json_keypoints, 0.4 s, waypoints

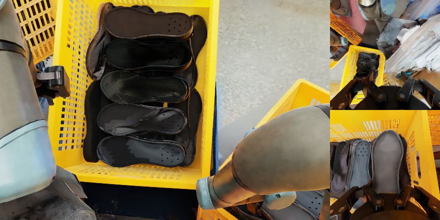R 378 -376 385, -9 -24 -97, -72 69 -11, 83. L 276 163 1034, 43 18 -88, -10 98 15, 88. Camera -107 -24 1457, 63 -5 -78, -8 -100 0
{"right": {"points": [388.3, -347.2, 500.9, 414.9, -411.7, 390.5, 341.1, -340.5, 379.3]}, "left": {"points": [224.7, 141.3, 1140.4, 271.0, 215.7, 1042.4, 281.5, 110.0, 1026.1]}}

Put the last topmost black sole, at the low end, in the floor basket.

{"right": {"points": [387.5, -347.1, 496.8, 408.5, -406.5, 385.6, 345.5, -345.7, 376.1]}, "left": {"points": [224.7, 141.3, 1140.4, 271.0, 215.8, 1042.4, 281.5, 109.9, 1026.1]}}
